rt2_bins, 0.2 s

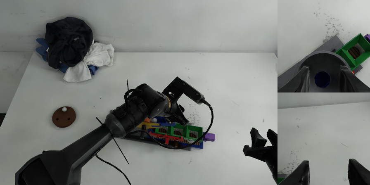R 234 -324 262, 90 -12 -42, -12 -99 2, 36. L 337 -93 224, 38 -44 -82, -74 -67 1, 30. Camera 18 25 774, 57 0 -82, 0 -100 0

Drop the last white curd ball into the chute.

0 128 128 128 128 128 128 160 128 130 133 128 128 129 179
